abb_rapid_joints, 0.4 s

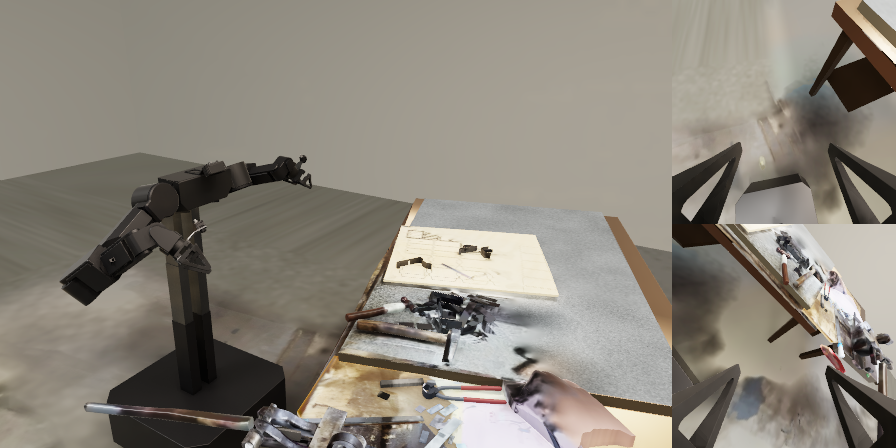R joints -14 61 -14 -113 -60 40 66, 510 -356 176, 75 32 -58, 64 -59 50, 99. L joints -67 -42 79 129 44 67 -86, 142 638 137, 12 66 -75, 98 -17 1, 99. Torso joints 80. Base. Camera 1531 -1290 799, -50 80 -34, 85 53 0
T_ROB_R: MoveAbsJ [-14.1,61.0,-14.2,-113.1,-60.5,40.3,65.9], vmax, fine, tool0;
T_ROB_R: g_MoveTo 99.1;
T_ROB_L: MoveAbsJ [-66.8,-42.3,79.0,128.5,44.2,66.7,-86.1], vmax, fine, tool0;
T_ROB_L: g_MoveTo 99.2;
Set_torso [80.0];
Set_base [0.0,0.0,0.0];

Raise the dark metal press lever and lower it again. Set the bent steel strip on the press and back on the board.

T_ROB_L: g_MoveTo 99.0;
Set_base [19.4,-4.4,-1.4];
